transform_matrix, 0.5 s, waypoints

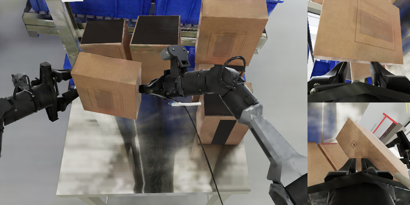R 365 37 261, 26 80 -55, -51 59 62, 9. L 374 230 274, 67 -61 -42, -47 9 -88, 46. Camera -33 -7 881, 50 4 -87, 1 -100 -3
right matrix: -0.818 -0.512 0.261 0.365 -0.118 0.594 0.796 0.037 -0.563 0.620 -0.546 0.261; gripper: 0.009
left matrix: -0.574 -0.469 0.672 0.374 -0.789 0.095 -0.608 0.230 0.221 -0.878 -0.424 0.274; gripper: 0.046

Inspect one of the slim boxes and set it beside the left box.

right matrix: -0.755 -0.499 0.425 0.401 0.024 0.627 0.779 0.030 -0.655 0.598 -0.461 0.280; gripper: 0.010
left matrix: -0.608 -0.484 0.630 0.366 -0.753 0.100 -0.650 0.221 0.251 -0.869 -0.426 0.273; gripper: 0.045
